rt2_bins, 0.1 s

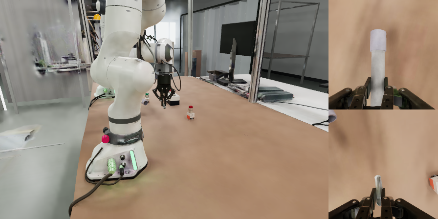R 257 -134 97, -6 -14 -99, 100 -8 -5, 14. L 145 109 79, 15 -20 -97, -94 -32 -8, 27. Camera -50 -1213 454, 26 91 -33, 96 -28 -1

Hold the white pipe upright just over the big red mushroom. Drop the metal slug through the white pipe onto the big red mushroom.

0 132 136 135 138 129 130 255 133 131 131 134 124 121 254
